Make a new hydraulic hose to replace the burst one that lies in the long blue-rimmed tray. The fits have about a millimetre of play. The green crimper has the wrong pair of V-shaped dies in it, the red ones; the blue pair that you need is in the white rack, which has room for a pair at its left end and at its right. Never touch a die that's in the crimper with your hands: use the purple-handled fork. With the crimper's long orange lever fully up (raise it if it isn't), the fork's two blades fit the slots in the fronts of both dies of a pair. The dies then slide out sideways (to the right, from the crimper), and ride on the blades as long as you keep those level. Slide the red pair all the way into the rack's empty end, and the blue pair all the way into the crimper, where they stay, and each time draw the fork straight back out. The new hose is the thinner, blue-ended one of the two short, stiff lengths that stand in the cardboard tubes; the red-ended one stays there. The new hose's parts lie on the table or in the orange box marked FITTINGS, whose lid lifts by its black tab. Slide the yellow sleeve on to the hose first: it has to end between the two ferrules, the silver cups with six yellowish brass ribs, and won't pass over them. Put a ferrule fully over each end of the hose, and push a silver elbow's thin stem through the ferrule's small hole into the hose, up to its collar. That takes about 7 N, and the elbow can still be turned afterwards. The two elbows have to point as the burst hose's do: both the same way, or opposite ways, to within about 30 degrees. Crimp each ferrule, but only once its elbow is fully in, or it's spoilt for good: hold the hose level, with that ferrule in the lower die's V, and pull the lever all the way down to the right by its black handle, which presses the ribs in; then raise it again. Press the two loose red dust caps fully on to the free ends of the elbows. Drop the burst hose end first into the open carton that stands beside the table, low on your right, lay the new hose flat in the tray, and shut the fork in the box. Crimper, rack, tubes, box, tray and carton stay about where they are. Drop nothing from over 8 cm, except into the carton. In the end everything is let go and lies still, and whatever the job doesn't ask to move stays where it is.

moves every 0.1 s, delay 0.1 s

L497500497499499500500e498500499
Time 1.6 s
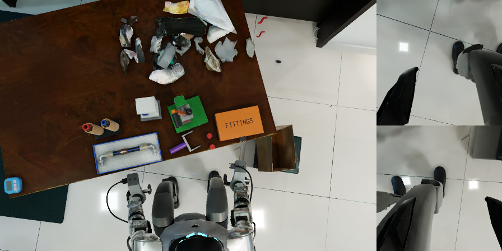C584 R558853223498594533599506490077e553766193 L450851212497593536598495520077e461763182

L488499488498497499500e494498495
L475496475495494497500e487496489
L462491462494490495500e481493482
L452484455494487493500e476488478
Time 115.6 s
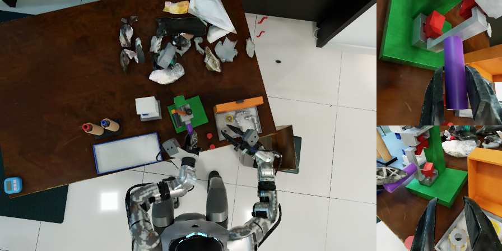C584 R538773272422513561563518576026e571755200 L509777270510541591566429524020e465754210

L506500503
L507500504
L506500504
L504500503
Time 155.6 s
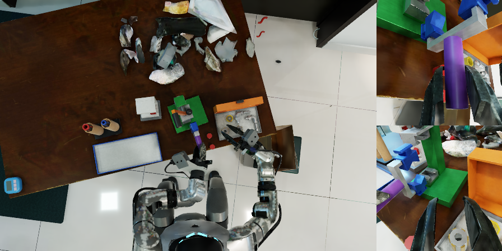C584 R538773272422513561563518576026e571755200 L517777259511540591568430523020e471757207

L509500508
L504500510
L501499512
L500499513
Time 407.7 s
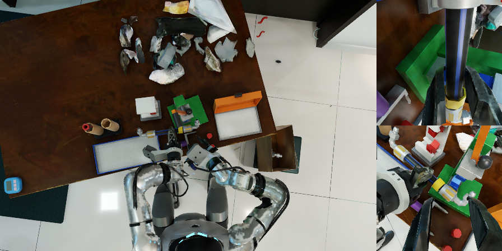C584 R508753260444551566566480572036e573737217 L489778273490547588492412546017e468721228

R504496505 L490509486492492491490e488500498
R504496505 L483516471485484482490e476500494
R504496505 L479520456480477474490e466500490
R504497505 L482517447479472469490e462499485
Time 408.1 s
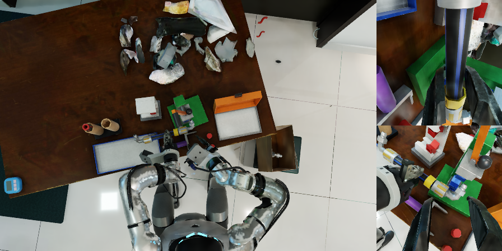C584 R508753260444551566566480572036e573737217 L482782266484560579470421554017e461721226

R504496505 L487511444480470468490e462498482
R504497505 L491505447482472471490e465498480
R504497504 L496501455485477476490e472497482
R504497504 L501499468489485484490e482498487
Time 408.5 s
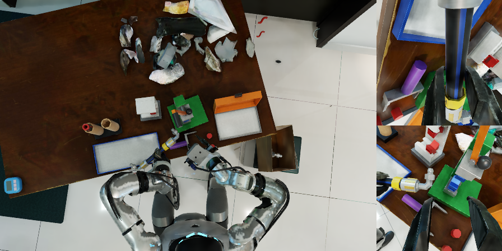C584 R508753260444551566566480572036e573737217 L475783250483579559430448549017e450720221

R504498504 L504500482494493491490e493500494
R504498504 L504502491497497496490
R503498504 L502503495498499498490
R503498504 L500503495
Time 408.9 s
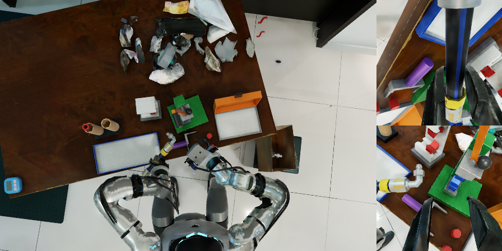C584 R508753260444551566566480572036e573737216 L476783247485582556424455546017e446719219

R504498504 L500504495
R504498504 L501504495
R503497504 L501504495
R503497504 L501504495
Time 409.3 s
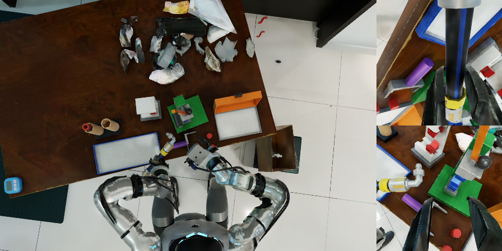C584 R508753261444551566567480572036e573737216 L476783246485582555424455546017e446719219

R503498504 L500504495
R503497504 L500504495
R504497504 L501504495
R503497504 L500504495
R503497504 L500503495
R503497504 L500503495
R503497504 L500504495497498499490e500502500
R503497504 L500504496497495497490e500502500
R503497504 L500504497496490495490e499502499
R503498504 L500504499496485492490e499503499
R503498504 L500505501495480490490e499504499
R502499503 L500506502494475488490e500504500
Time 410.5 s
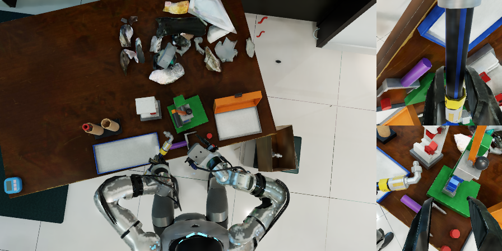C584 R509753261445550566567480571036e573737216 L476783247483584551416460538017e446719219

R502500502 L501505503494471486490e500504500
R502500502 L501505503494467484490e500505499
L501504504493463482490e499505499
L501503506493459480490e499505499
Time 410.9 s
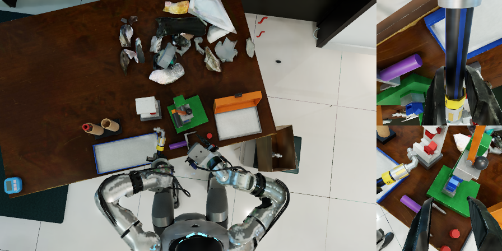C584 R509753261445550566567480571036e573737216 L475784249480589540403475508017e447720219

L502502508493456479490e500505499
L502502508493454479490e500506499
L502501508492452479490e500506499
L501500507491450478490e500505499
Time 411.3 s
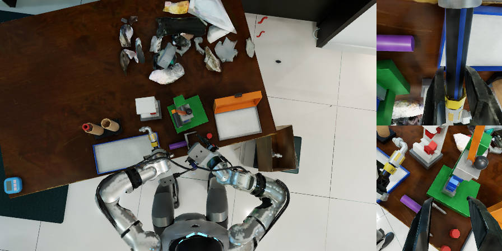C584 R509753261445550566568481571036e573737216 L475785251484596523409495459017e447722219

L501499506490449478490e499505499
L502498505490449478490e499505499
L502497505489450479490e499505499
L504497503488452479490e500505499
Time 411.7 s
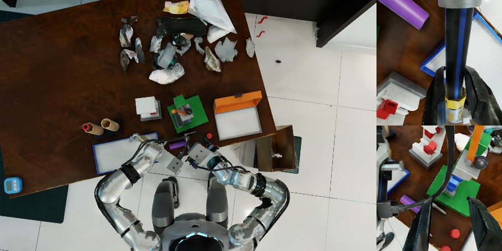C584 R509753261445550566568481571036e573737216 L475785253498600505448504414017e447723218

L505496502486454480490e500505499
L506495500486456480490e500505499
L507494499485459481490e499505498
L508494498485463481490e499504498
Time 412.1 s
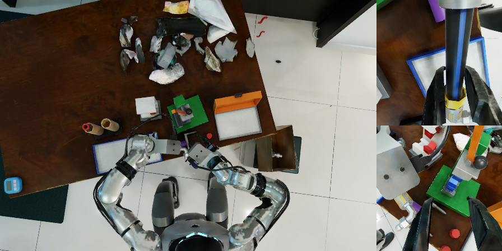C584 R509753261445550566568481571036e573737216 L476784253523597493506491401017e447725218

L509493499486467483490e499503499
L509492499487471484490e499503499
L509492499488476486490e499503499
L508493499490481488490e499503499
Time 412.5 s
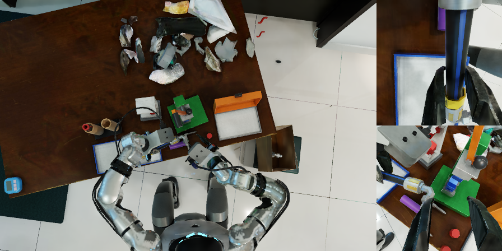C584 R509753261445550566568481571036e573737216 L478781253542590489537472412017e447726218

L507494499493486490490e499502499
L506496499495491493490e499502499
L504498500498495496490e499501499
L502499500499497498490
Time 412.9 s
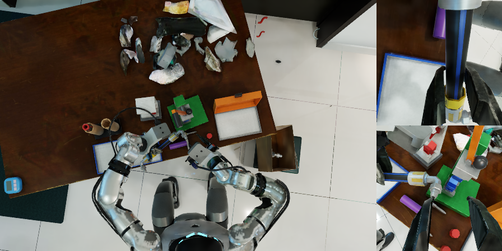C584 R509753261445550566568481571036e573737216 L480780253550586489545463419018e447726218

hold
hold
hold
hold
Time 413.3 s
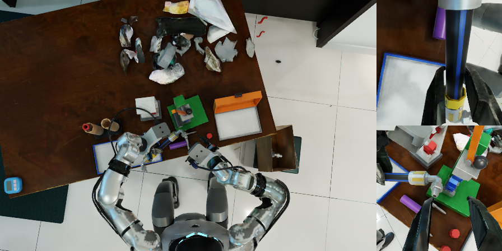C584 R509753261445550566568481571036e573737216 L480780253551586489546463419018e447726218

R501504500498499498500e500499501
R504517501494498495500e499499501
R509534501488497489500e499498502
R517550500483496484500e498497503
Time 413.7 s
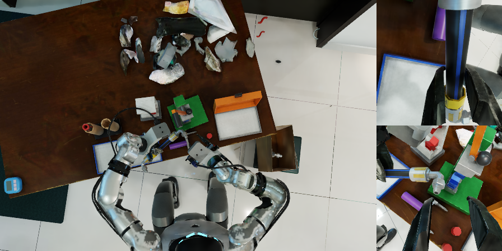C584 R510758261446557561565483574036e573737217 L480780253551585489546462419018e446727218

R526560497477496481500e498496504
R535564492474497480500e498496503
R542561487472499480500e498496503
R543552484474501482500e498497503
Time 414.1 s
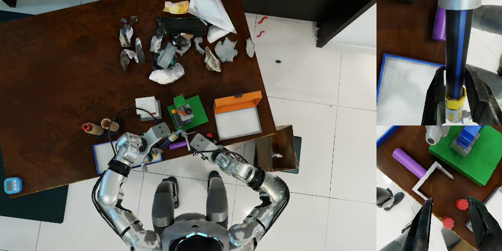C584 R521778259459583538560493580036e572736218 L480780253551585489546462419018e446727218

R538538485478502485500e498497503
R527524488485502490500e499498502
R515511494493501494500e499498501
R505503498498500498500
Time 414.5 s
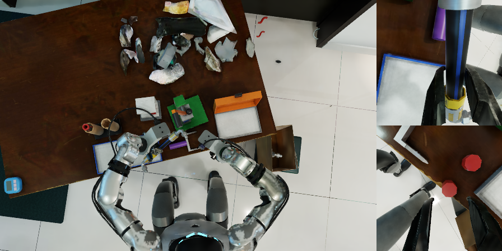C584 R531789254471594520561502579036e572736218 L480780253551585489546462419018e446727218

hold
R501499502
R501499502
R501499502
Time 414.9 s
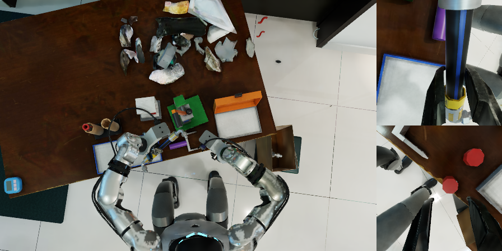C584 R531789254472594519561502579036e572735218 L480780253551585489546462419018e446727218

hold
hold
hold
hold
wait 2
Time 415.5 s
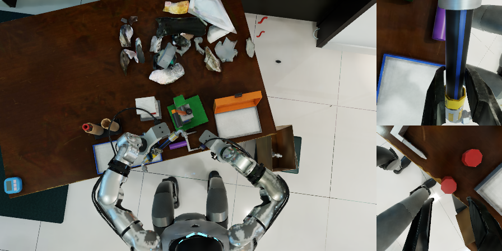C584 R531789254472594520561502579036e572735218 L480780253551585489546462419018e446727218

hold
R499504500
R498508501
R497509502
R498510501
R498510500
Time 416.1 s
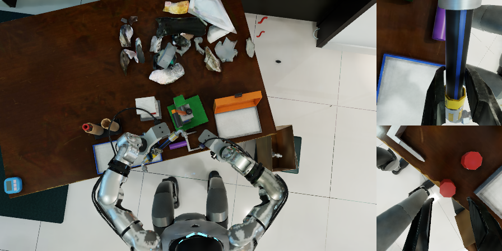C584 R531791255472594521561501579036e571736219 L480780253551585489546462419018e446727218

R498509499
R497508499
R497507499
R498507499
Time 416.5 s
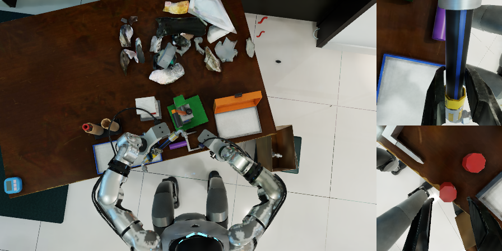C584 R530793255472594521561501579036e570737219 L480780253551585489546462419018e446727218

R498507499499499500500
R498506499
R498506499
R498504500
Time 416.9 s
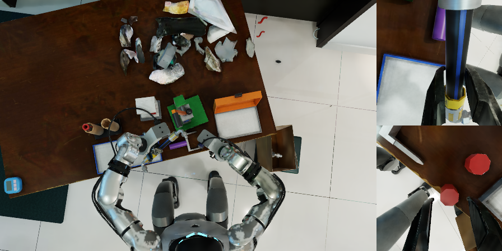C584 R530795255472594520561501579036e570738219 L480780253551585489546462419018e446727218

R497504500
R498505500
R498505500
R498505499
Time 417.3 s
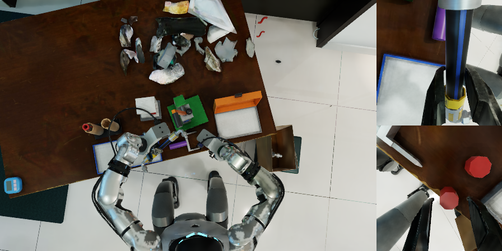C584 R530796256472594520561501579036e569738219 L480780253551585489546462419018e446727218

R497505499
R497505499
R498505499
R498505499
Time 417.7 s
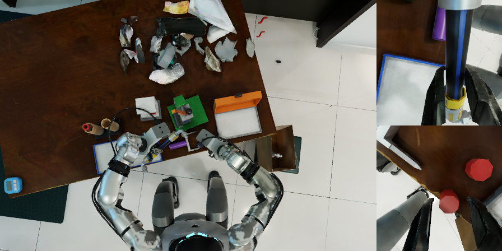C584 R529797256472594520561501580036e569739219 L480780253551585489546462419018e446727218

R499504498
R499503498
R499502498
R499502498
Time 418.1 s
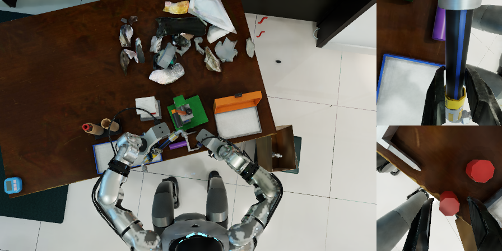C584 R529798256472594520561501580036e569739219 L480780253551585489546462419018e446727218

R499502498
R499502498
R499502498
R499502498
R499501498
R499501498
R499501499
R499501499
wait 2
R499501499500500500464
R499501499500500500464
R499500499500500500479
R499500498500500500482
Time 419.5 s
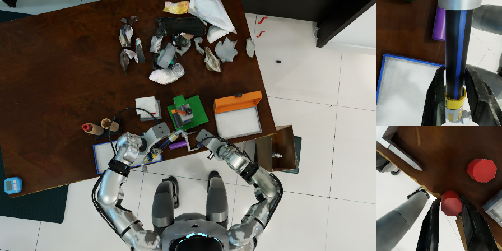C584 R529798256472594520561501580019e568739219 L480780253551585489546462419018e446727218

R499500498500500500482
R498500498500500500482
R499500498
R499500499
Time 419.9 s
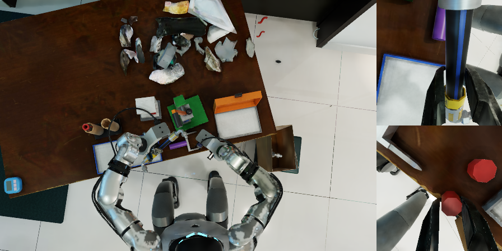C584 R529798256473594520561500580019e569740219 L480780253551585489546462419018e446727218

hold
hold
R499500499501499502490e502500498
R498498501505497505490e507501493
R496494501510494509490e514502487
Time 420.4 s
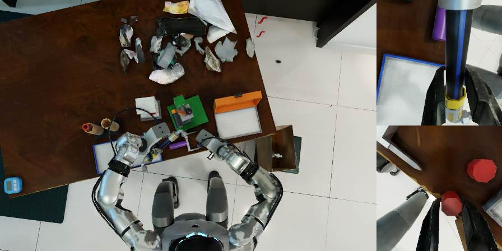C584 R529798256471593522560500580019e570740217 L480780253551585489546462419018e446727218

R494489501515491511490e519501481
R490482498518488513490e522499477
R485474494520484514490e521497476
R483471489519483514490e519495476
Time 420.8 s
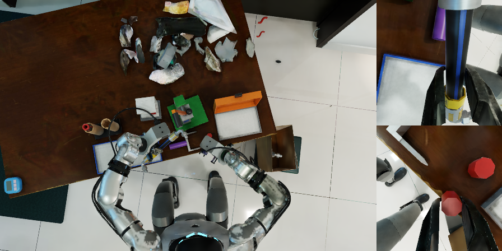C584 R528795254456584533551493586019e576739211 L480780253551585489546462419018e446727218

R482472487517484512490e515494481
R485479490512488508490e509495488
R489487495506493505490e504497495
R494494498502497502490
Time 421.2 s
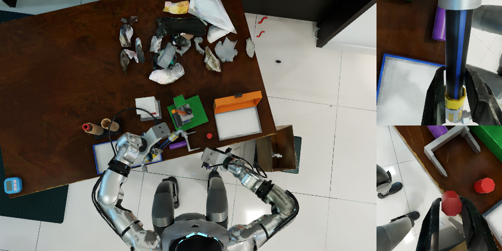C584 R524788251442573536539485591019e581738205 L480780253551585489546462419018e446727218

R499497499
R500498500
hold
hold
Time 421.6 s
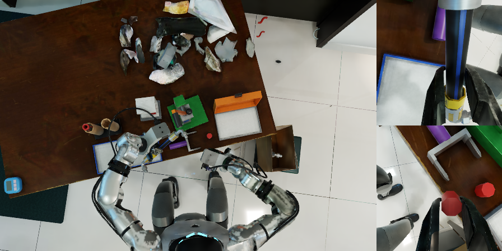C584 R524788250442573536538485591019e581738205 L480780253551585489546462419018e446727218

hold
R499498502503500501490e500501499
R495495509508501502490e499504499
R491491518516502505490e497508499
R487486524523502507490e495512498
R484481526528502510490e494514497
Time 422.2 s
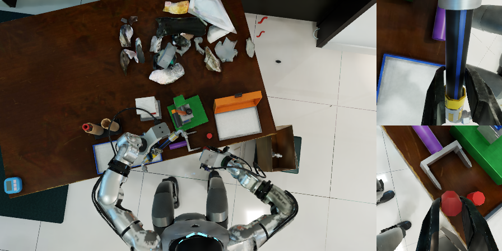C584 R521786255440566545540476588019e580740205 L480780253551585489546462419018e446727218

R480475523531501512490e493516496
R479469517533501514490e492517495
R478466508532500515490e491517494
R479465498530498517490e491516493
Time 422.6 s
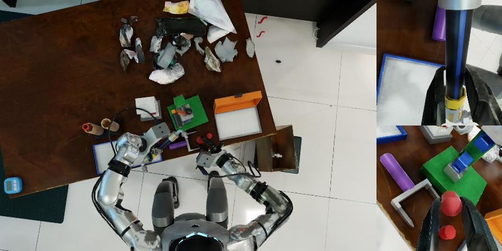C584 R513775263433530568549450571019e577746203 L480780253551585489546462419018e446727218

R481467490526497517490e492515493
R484471485521497515490e493512494
R487477484516497513490e494510495
R491486488510497509490e496507496
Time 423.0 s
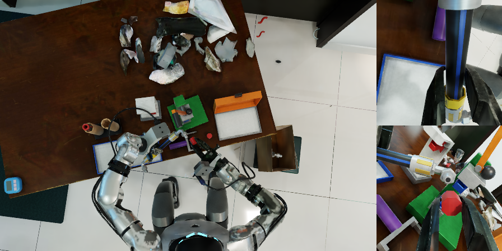C584 R508765261429498570558442557019e575750202 L480780253551585489546462419018e446727218

R495495492504498504490e498504498
R498499495
R499500497
R498501497
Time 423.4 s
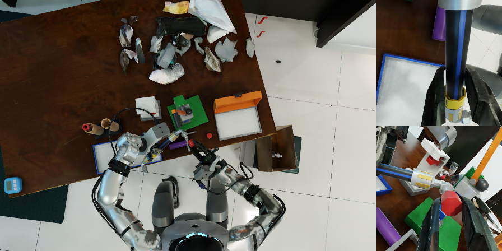C584 R507763260428493569559441555019e574751201 L480780253551585489546462419018e446727218

R498501497
R498501497
R498501497
R498501497
R498501497
R498501497
R498500497
R499500497
R499501497
R499501498
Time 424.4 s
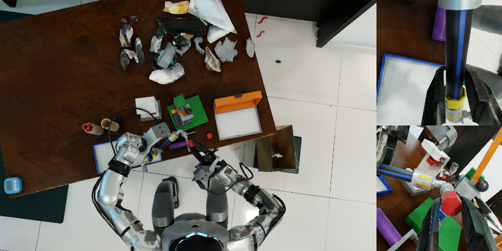C584 R507763259428493569559441555020e574751201 L480780253551585489546462419018e446727218

R499501498
R499501498
R498501499
R497501501500499501490
R497502502
R497502503
R496502503500499501490
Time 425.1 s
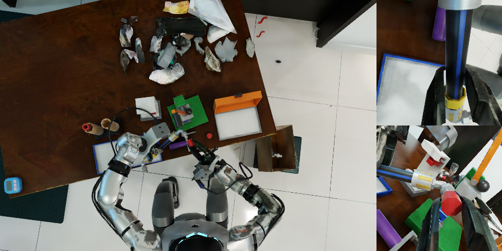C584 R506763260428492569559442556020e573752202 L480780253551585489546462419018e446727218

R496501503
R496501503
R497501503
R496502504
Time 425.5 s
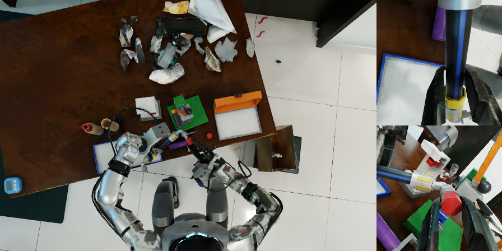C584 R505763261428491569560442556020e572753202 L480780253551585489546462419018e446727218

R496502504
R496501503
R497501503
R496501503
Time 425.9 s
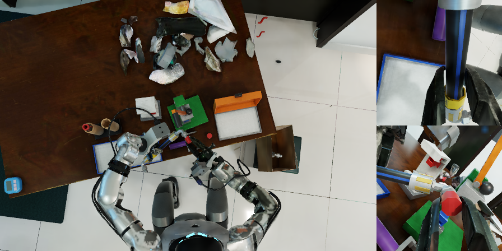C584 R504764263428491568559442555020e571753204 L480780253551585489546462419018e446727218

R496501503
R497501503
R497501502
R497502502
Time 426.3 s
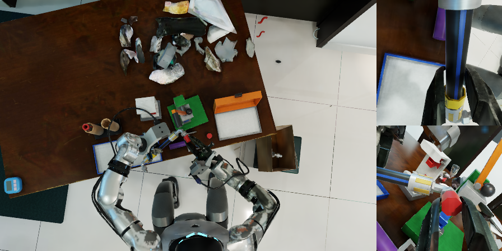C584 R503764264427491568559442555020e570753204 L480780253551585490546463420018e446727218

R497502502500499501490
R497502503
R497501503
R497501502
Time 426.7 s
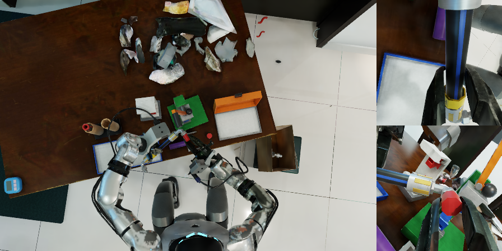C584 R502764265427490568560442556020e569754205 L480780253551585489546462420018e446726218

R497501502
R497501502
R496501503
R496501503
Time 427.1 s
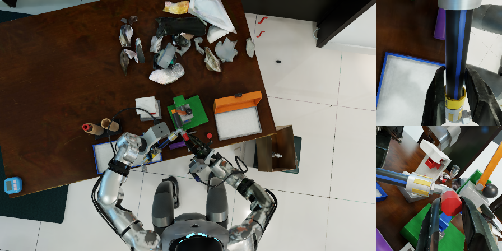C584 R502765265427490568560442556020e568754206 L480780253551586490547463420018e446726218

R497501502
L502499499
L502499499
L502499499
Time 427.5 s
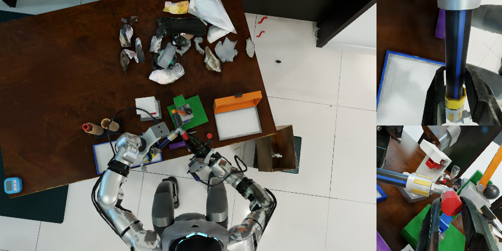C584 R502765266427490568560442556020e567754206 L479780253551586490547463420017e446726217

L502500499
L502500499
L502499499
L503499499
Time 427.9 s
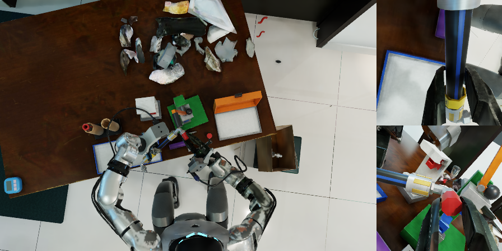C584 R501765266427490568559442556020e567754206 L479780253551586490547463420017e446726217

L503499499
L503499499
L503499499
L503499499
L503499499
R500500500499500500514 L503499499
R500500500500500500514 L503499499
R500499500500500500511 L503500500
R501497499 L495502504501497502490
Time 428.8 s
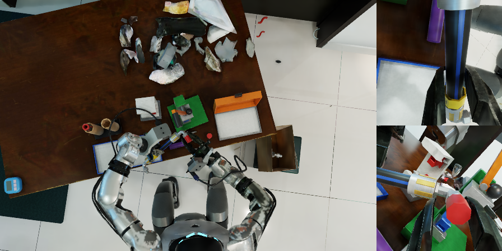C584 R501766266427492568559442556032e567754206 L482779252553584487543460419017e447727218

R501497499 L493502505501497502490
R501497499 L493502504502497502490
R501497499 L493502504502497503490
R501497499 L493502504501497503490
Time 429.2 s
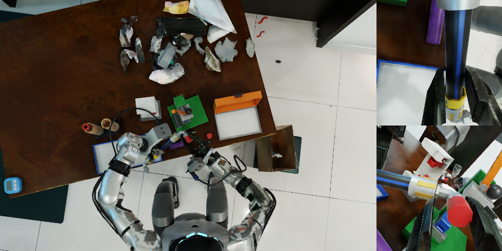C584 R501765266427492568559442556032e567754206 L482779252553584487542460419017e447727218

R502497499 L493501504501496503490
R502497499 L493501505501497502490
R501497499 L493501505501497503490
R501497499 L493501505501497502490
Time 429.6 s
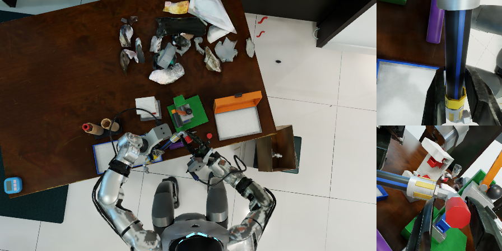C584 R501765266427492568559442556032e567754206 L482780252553583487542460419017e447727218

R501498499 L493501505502497503490
R501498499 L493501505502497503490
R502497499 L493501504502497503490
R502497499 L493501504501497503490
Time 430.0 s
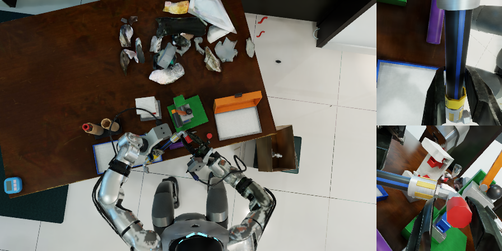C584 R501765266427492568559442556032e567754206 L482779252553584487542460419017e447727218

R501498499 L493501504501497503490
R501497499 L493502505501496503490
R501497499 L493502505501496503490
R501497499 L493501505501497503490
